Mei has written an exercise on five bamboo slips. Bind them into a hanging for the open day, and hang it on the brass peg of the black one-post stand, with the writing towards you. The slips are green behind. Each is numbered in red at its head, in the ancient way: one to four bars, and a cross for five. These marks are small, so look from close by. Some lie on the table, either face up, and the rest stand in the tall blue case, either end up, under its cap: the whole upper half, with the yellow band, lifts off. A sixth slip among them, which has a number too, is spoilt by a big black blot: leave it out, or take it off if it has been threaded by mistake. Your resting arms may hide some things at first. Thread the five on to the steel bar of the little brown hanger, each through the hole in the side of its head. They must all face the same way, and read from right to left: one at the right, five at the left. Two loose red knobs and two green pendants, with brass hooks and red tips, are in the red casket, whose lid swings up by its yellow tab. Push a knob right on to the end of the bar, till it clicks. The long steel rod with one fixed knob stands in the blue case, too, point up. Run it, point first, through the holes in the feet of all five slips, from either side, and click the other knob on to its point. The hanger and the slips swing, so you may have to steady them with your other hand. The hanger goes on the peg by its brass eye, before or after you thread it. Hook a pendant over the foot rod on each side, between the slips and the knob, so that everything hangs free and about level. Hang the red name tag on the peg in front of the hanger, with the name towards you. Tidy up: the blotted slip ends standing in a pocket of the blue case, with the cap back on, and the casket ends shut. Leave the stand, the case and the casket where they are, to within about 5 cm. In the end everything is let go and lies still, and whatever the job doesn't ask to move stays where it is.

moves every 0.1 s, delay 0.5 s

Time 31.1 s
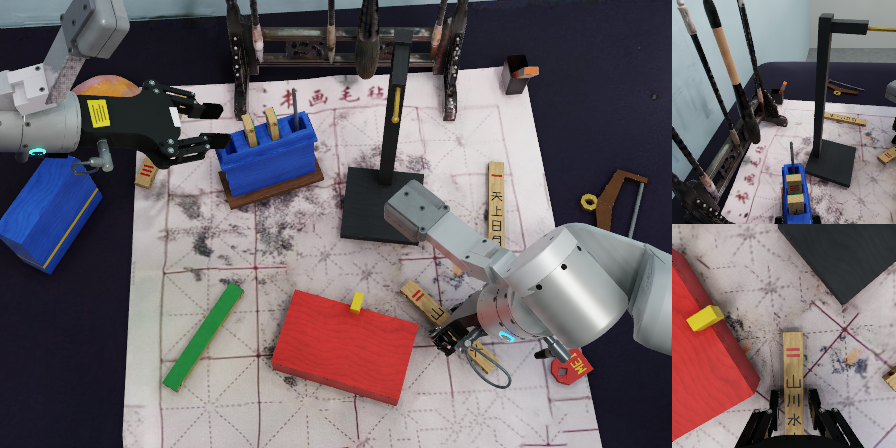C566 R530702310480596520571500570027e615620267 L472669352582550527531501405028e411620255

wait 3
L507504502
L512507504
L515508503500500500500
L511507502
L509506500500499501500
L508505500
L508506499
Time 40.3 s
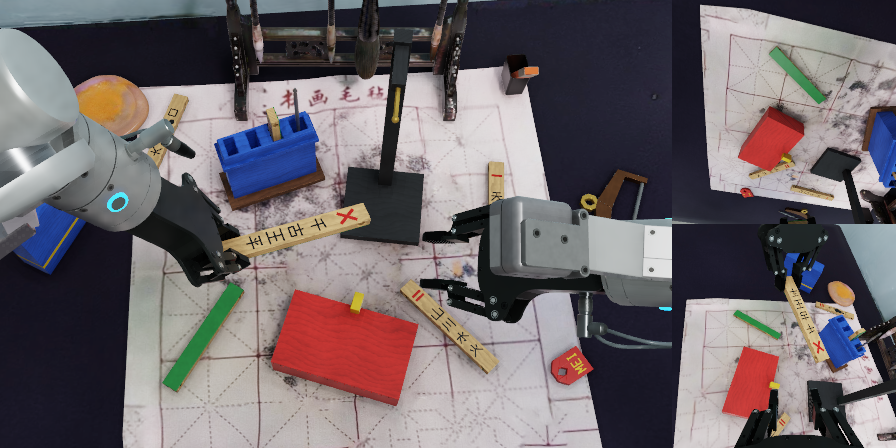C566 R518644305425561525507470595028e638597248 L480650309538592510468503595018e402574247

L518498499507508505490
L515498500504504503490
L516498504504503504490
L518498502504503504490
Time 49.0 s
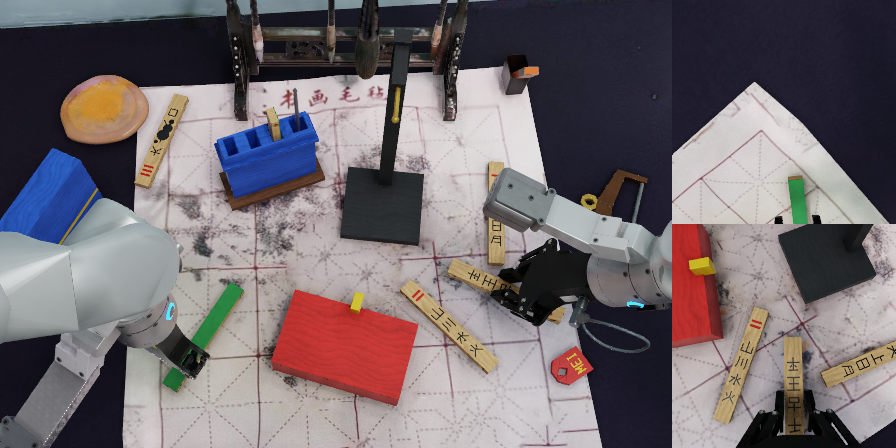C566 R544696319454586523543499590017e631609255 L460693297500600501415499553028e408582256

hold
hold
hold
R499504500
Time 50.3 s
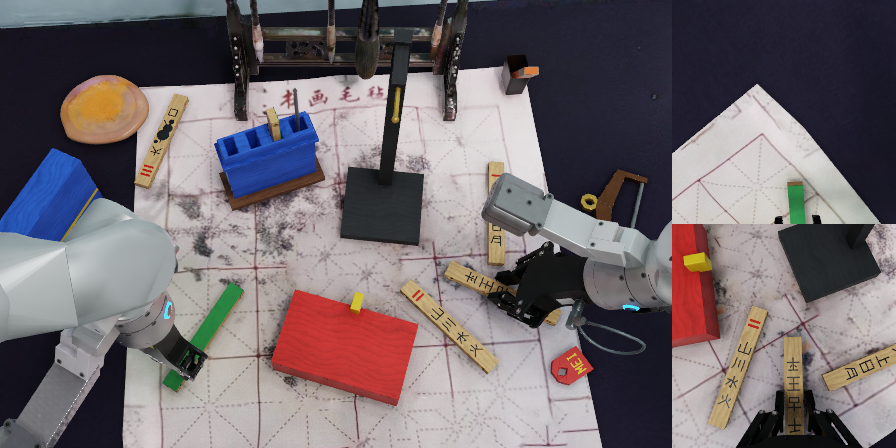C566 R544699319453585523543500590017e630610256 L459694297500600499414500551028e407584256

R500501500500500500514
R500501500500500500512
R500501500500500500510
hold
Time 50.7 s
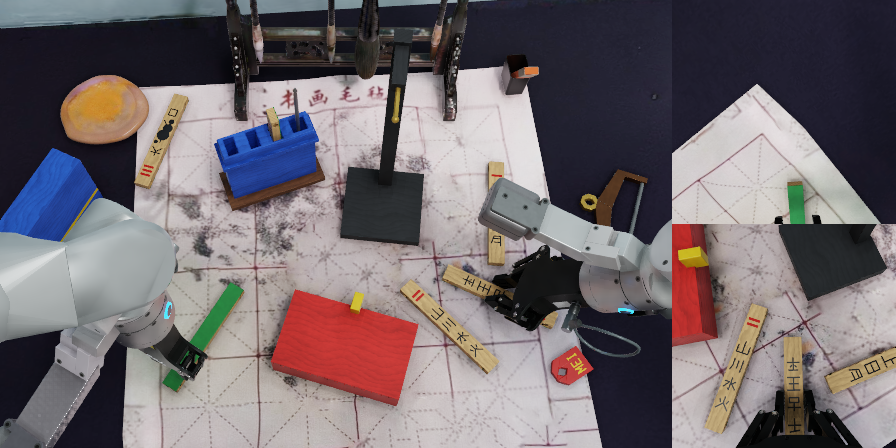C566 R543701319453585522543500590017e630611256 L459694297500600500414500551028e407584256

hold
hold
hold
hold
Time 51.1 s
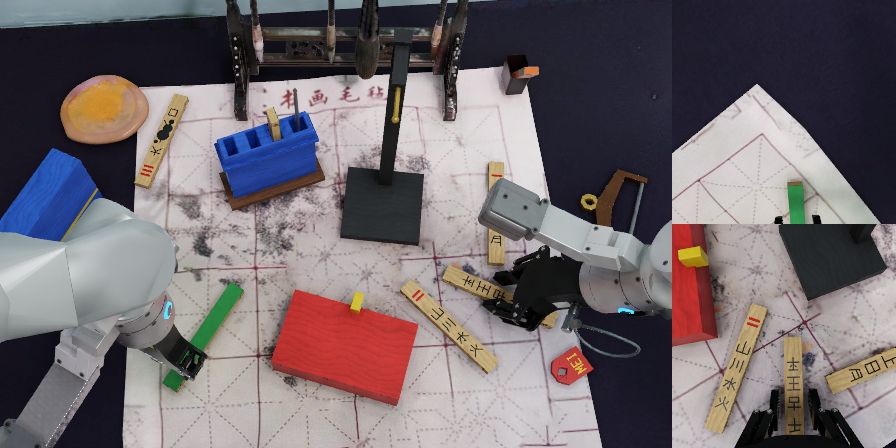C566 R543701319453585522543500590027e630611256 L459694297500600500414500551028e407584256

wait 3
L499507500
L499513500
L501515499
L501512498
L501509498
L501508499e498509500
L501508500e498510500
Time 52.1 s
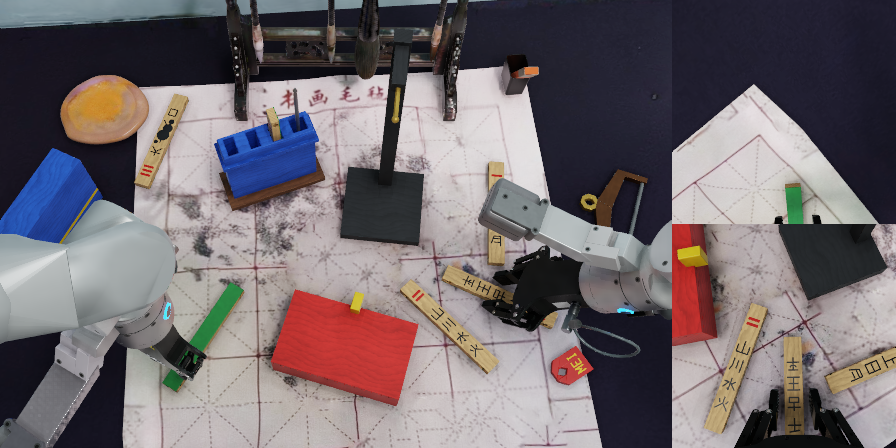C566 R543701319453585522543500590028e630611256 L459696297500600500414500551028e407585257

L501508499
L501508499
L501506500
L502502500
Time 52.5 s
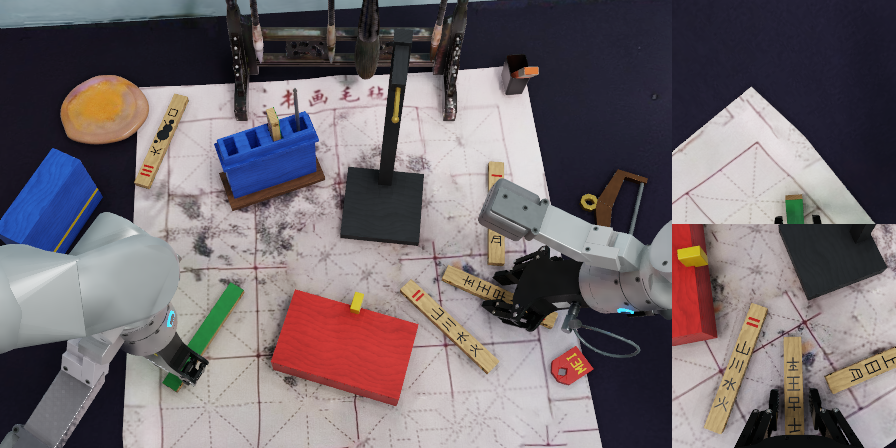C566 R543701319453585522543500590028e630611256 L459700297500600500414500551028e408588257

hold
L502500500500500499472
L502500500500500499472
L501500500500500500483
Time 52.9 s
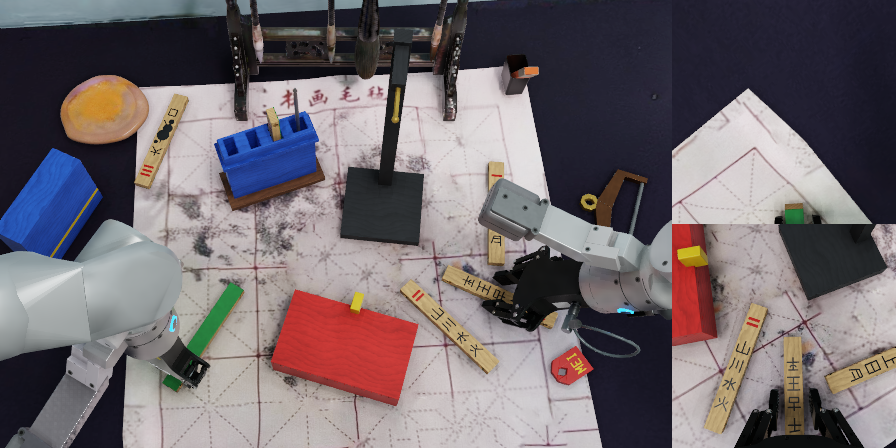C566 R543701319453585522543500590028e630611256 L459703297500600499414500550028e408591258

L501500500500500500483
L501500500500500500483
hold
hold
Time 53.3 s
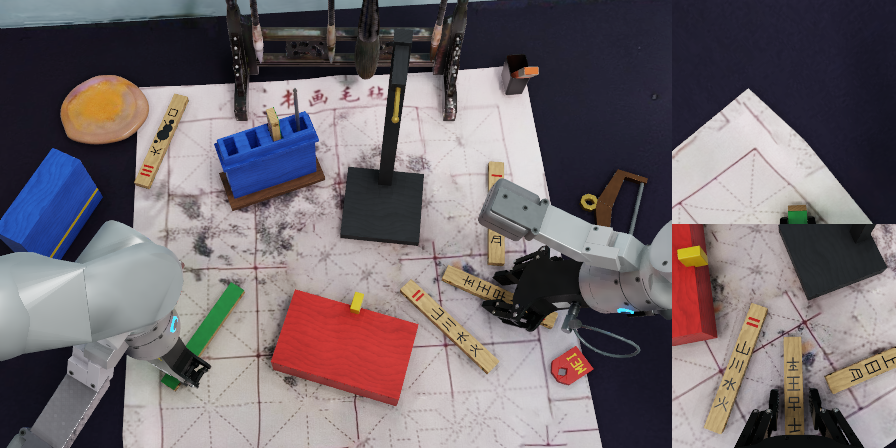C566 R543701319453585522543500590028e630611256 L459704297500600499414500551018e408591258

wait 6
R504481498500499500500 L501485500500497499490
R508462495501498500500 L502470501499495499490
R502461499508494502500 L504473503496490498490
R496471499513489503500 L507482504494485496490
R493481495512488503500 L506489505493484497490
R492484496512488504500 L505491505494484497490
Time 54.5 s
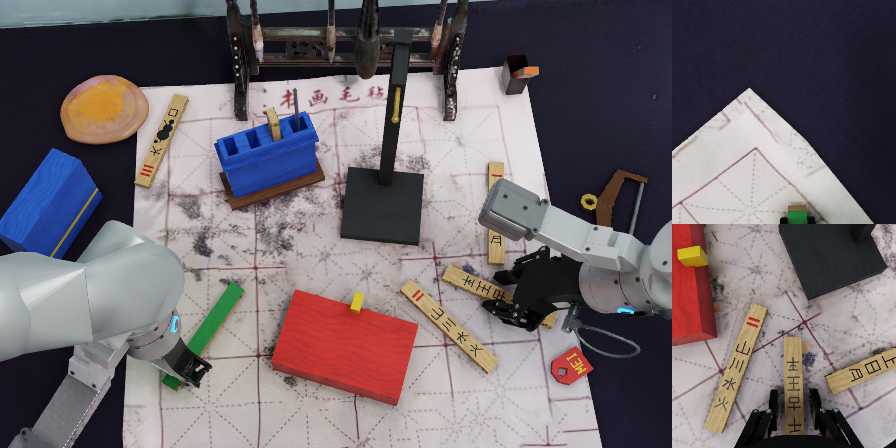C566 R544701318453585522543501591028e630610255 L459703296500600499413501550018e408590258

R492485496513487504500 L506491505494484497490
R493485496513488503500 L505491504493483497490
R492485496512488503500 L506491504493483497490e500502501
R491484496512487504500 L505492504493483497490e498505500
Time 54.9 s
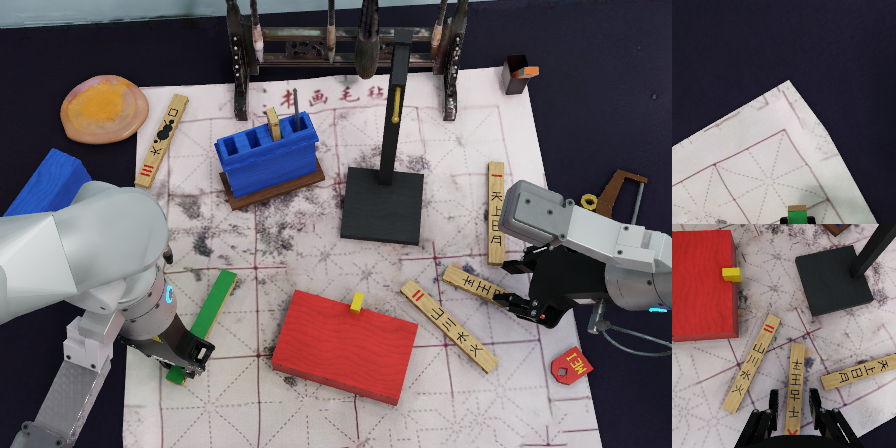C566 R543688317447581526532490594028e635605251 L462694296506599491406508533018e408586257

R492485497512488503500 L507493503493483496490
R493485496513488503500 L506493503493483497490
R492484496513487504500 L505492503493483497490
R493486497512488503500 L506492504493484497490
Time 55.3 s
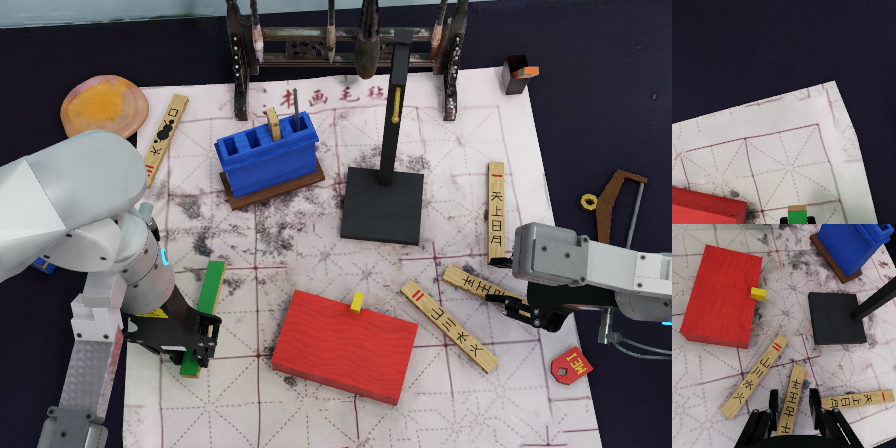C566 R539682315437572529514474595028e638604247 L465690297514597483402516508018e410584258

R493487497512488503500 L506492503493483497490e495508497
R492485497513488504500 L506493503493483497490e493509495
R493486497513488503500 L507493502492483496490
R492487497512488503500 L506493503492483497490
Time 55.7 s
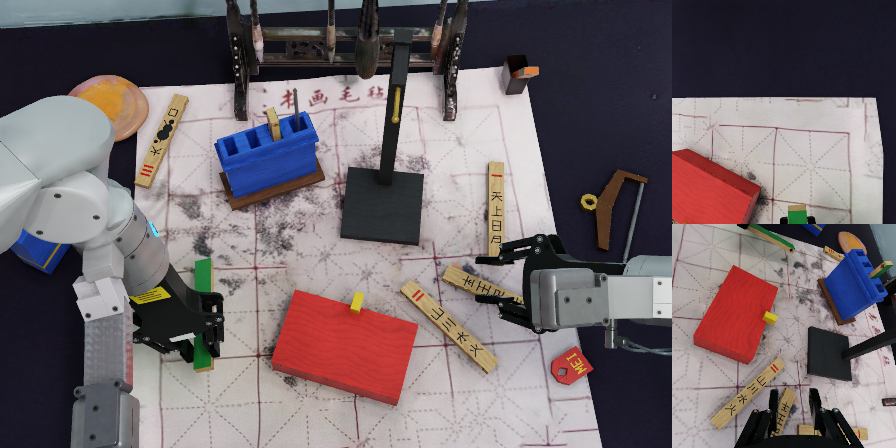C566 R534675313427562529498456590028e639603244 L469687297525594477404521480018e409585258

R492486498512488504500 L505494503493483497490
R491485498513488504500 L505494502493483497490
R491485497513488503500 L505494501492483497490
R490485497512488503500 L506494501492484496490
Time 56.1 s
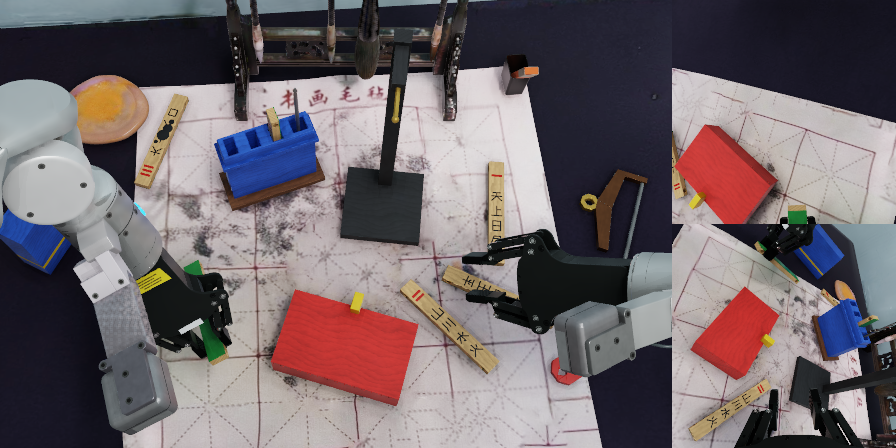C566 R531669311418552525485439578028e639603244 L472683298536590474414522455018e408586257

R491484498513488504500e496507505 L506494501492484496490
R491484498513487504500e496508506 L506494501491484496490
R491487497511489503500 L506494501491486497490
R492489499510491503500 L505495501492488497490
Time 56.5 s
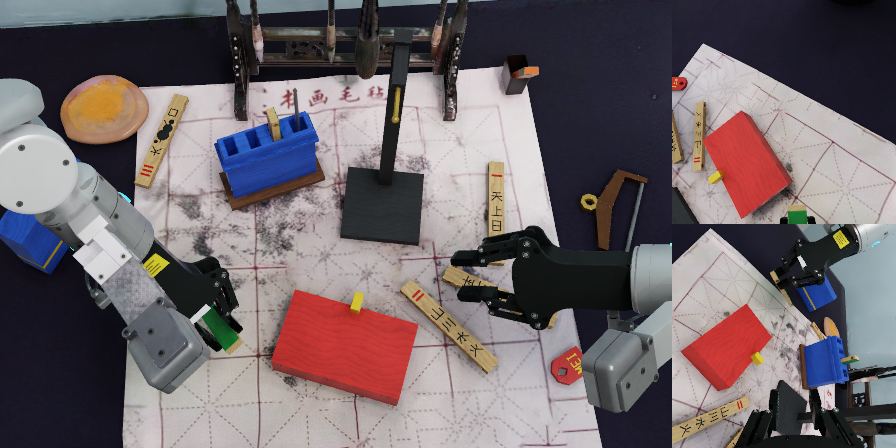C566 R527663309412543518476425562028e639603245 L475680300547585475429520432018e406587256

R494490499508492503500 L504495502494490498490
R497495500504496501500 L501498501497495499490
R497495500503497501500 L502498500497497498490
R496493499505496501500 L503497500495495498490
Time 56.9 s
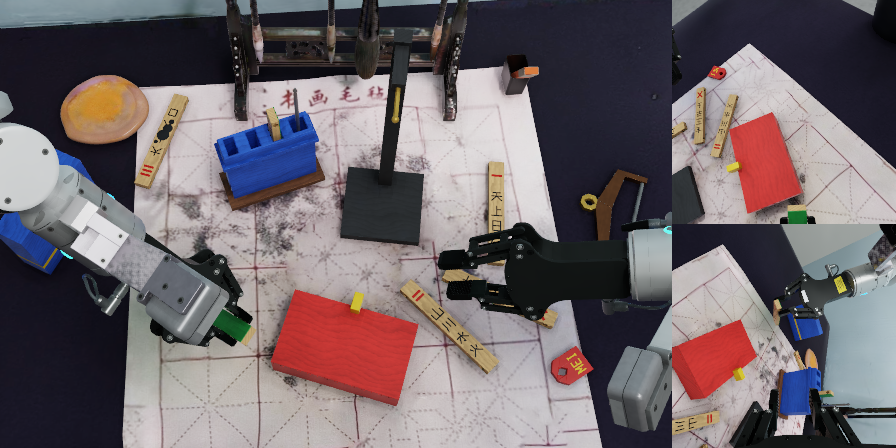C566 R523657307407536508470414541028e637605247 L478677301558579477449513415018e404588254

R496492500506495502500 L502497501495494499490
R496492500506495502500 L503497501495494498490
R496493501505495501500 L503497501496494498490
R497496500503497501500 L500499500498497499490
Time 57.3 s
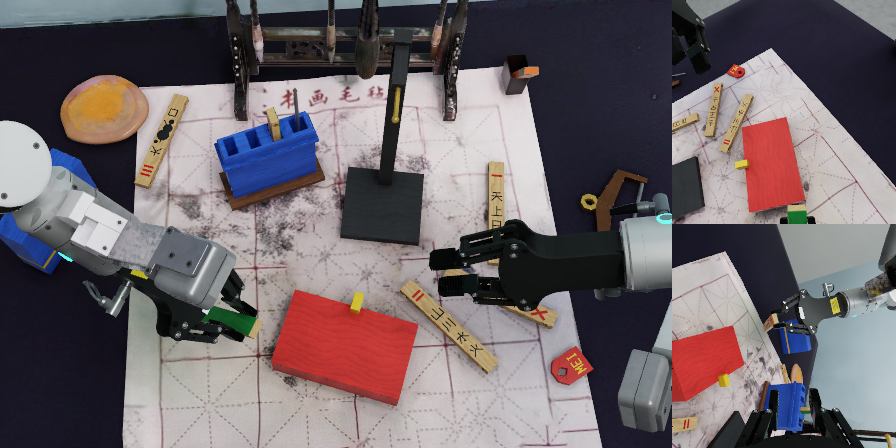C566 R521654306405532502470410530028e636606249 L480676301562575478459508409018e404588253

R499497502
hold
hold
hold
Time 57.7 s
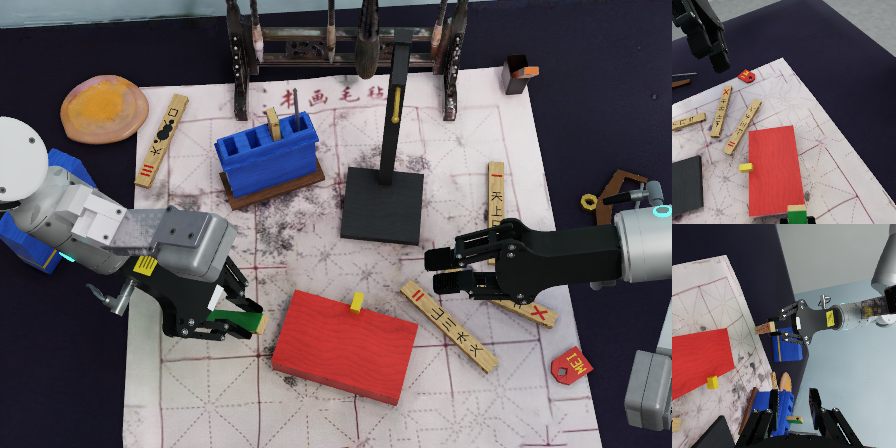C566 R520651305405530497470407521028e635607251 L481674301566572478467502406018e403589253

hold
R496493498505495502500 L504496501494494498490
R492488496511489503500 L507493502488488496490
R490486496513487504500 L507494502487488496490
